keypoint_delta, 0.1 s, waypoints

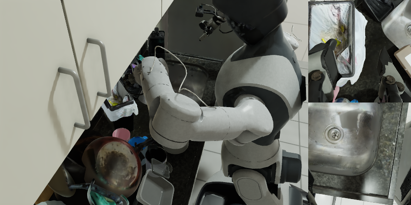R 239 794 1381, -66 74 11, 16 0 99, 121. L -99 752 947, -35 65 67, 89 0 46, 50. Camera 1034, -1 68 73, 100 1 0

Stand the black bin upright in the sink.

R500500500499501501499501501 L484532508501522478516521485
